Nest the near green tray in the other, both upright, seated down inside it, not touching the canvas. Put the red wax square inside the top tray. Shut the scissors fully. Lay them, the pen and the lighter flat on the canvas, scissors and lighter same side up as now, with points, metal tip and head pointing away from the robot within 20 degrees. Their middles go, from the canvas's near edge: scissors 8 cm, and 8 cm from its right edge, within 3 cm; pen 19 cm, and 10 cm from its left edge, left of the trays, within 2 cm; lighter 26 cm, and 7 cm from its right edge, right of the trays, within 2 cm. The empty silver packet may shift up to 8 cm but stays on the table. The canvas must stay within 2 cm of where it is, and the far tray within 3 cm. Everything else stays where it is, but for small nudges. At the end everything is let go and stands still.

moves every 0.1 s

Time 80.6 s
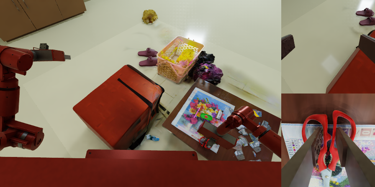C554 R593707308500600500420500560019e636618258 L394611388500566575600500501094e385613291 E500554

R500503500
R500503500
R500504500
R500503500
R500502500
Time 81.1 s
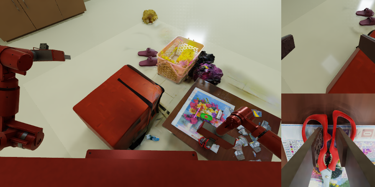C554 R593709308500600500420500560019e636618258 L394611388500566575600500501094e385613291 E500554

R500503500
R500503500
R500503500
R500503500
R500500500
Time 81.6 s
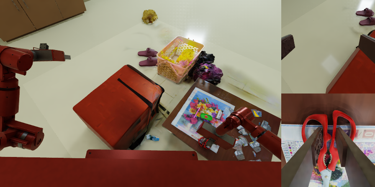C554 R593710308500600500420500560019e635618258 L394611388500566575600500501094e385613291 E500554

R500500500
R500500499
R500499500
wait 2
R500500500500500500514
R500500500500500500507
R500482500
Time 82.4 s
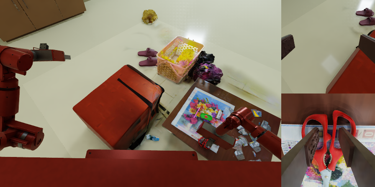C554 R593708308500600500419500559027e636618258 L394611388500566575600500501094e385613291 E500554

R500465500
R498458498
R496455494
R495457491
R493460490
